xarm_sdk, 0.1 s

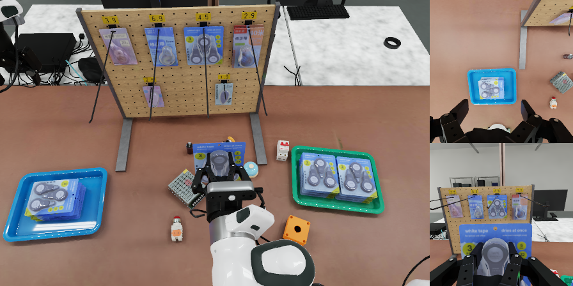R 339 -14 419, 99 6 -16, 6 -100 0, 47. L 530 514 482, -5 3 -100, 4 -100 -3, 89. Camera -4 -2 1010, 55 0 -84, 0 -100 0
right.set_servo_cartesian([338.6, -13.8, 419.0, 179.4, -81.0, 3.9])
right.set_gripper_position(449)
left.set_servo_cartesian([530.3, 514.1, 481.7, -178.1, 3.0, 2.6])
left.set_gripper_position(845)

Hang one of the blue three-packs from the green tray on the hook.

right.set_servo_cartesian([362.7, 14.2, 437.8, 181.1, -80.0, 2.4])
right.set_gripper_position(70)
